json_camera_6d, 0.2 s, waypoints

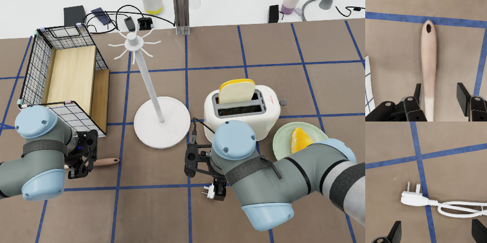R 107 163 708, 5 42 91, 14 -90 41, 87. L -311 136 777, 6 43 90, 11 90 -43, 48. Camera 803, -6 -42 -90
{"right": {"position": [0.107, 0.163, 0.708], "rotation": [-0.989, -0.101, 0.107, 0.137, -0.902, 0.410], "gripper": 0.087}, "left": {"position": [-0.311, 0.136, 0.777], "rotation": [0.993, -0.122, -0.007, 0.107, 0.897, -0.429], "gripper": 0.048}}

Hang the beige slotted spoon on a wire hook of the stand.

{"right": {"position": [0.109, 0.165, 0.709], "rotation": [-0.989, -0.100, 0.107, 0.135, -0.900, 0.413], "gripper": 0.087}, "left": {"position": [-0.310, 0.136, 0.783], "rotation": [0.993, -0.120, -0.007, 0.105, 0.897, -0.430], "gripper": 0.048}}
